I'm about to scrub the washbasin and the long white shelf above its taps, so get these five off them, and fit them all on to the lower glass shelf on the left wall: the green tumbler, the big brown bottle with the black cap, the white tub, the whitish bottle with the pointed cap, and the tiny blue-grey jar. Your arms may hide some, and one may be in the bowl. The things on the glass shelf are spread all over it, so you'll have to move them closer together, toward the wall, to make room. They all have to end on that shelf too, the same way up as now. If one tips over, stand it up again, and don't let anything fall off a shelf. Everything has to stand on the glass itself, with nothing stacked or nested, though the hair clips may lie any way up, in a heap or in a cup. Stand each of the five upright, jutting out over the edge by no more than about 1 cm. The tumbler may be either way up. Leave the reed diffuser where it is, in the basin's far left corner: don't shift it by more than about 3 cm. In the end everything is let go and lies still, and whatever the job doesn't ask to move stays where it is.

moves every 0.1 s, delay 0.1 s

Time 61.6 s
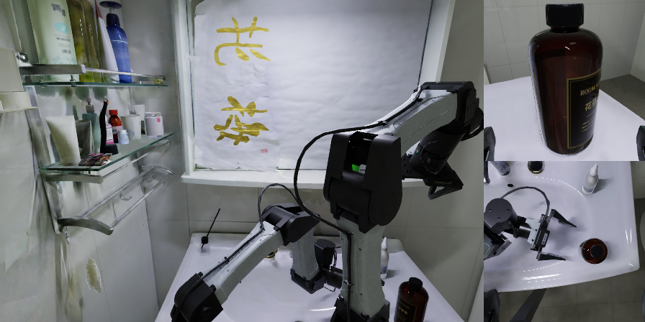C516 R597563389504589546599502487098 L600645399589509455455500411097

L524519490495498505500
L535520485495497504500
L541521478495498504500
L540520477496499503500
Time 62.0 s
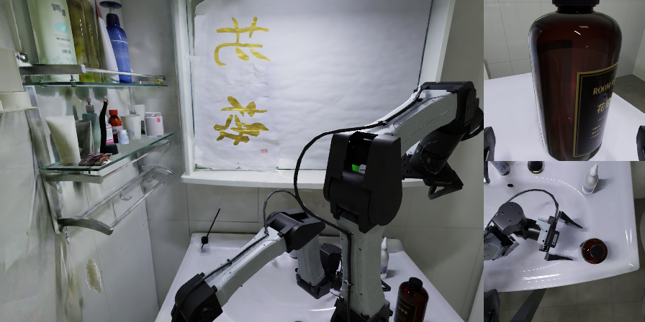C516 R597563389504589546599502487098 L610651394589509455455498411097

L536519481497499503500
L526513487498499502500
L520509491499500501500
L511507495499500501460
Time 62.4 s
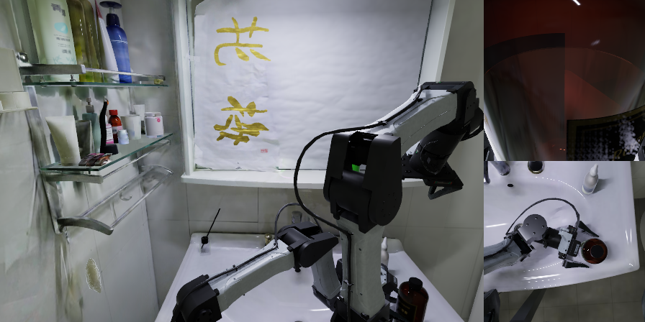C516 R597563389504589546599502487098 L618654389589509455455498411097

L506506498498499501460
L502506498498499502460
L501505498498499502460
L501506498498500502460
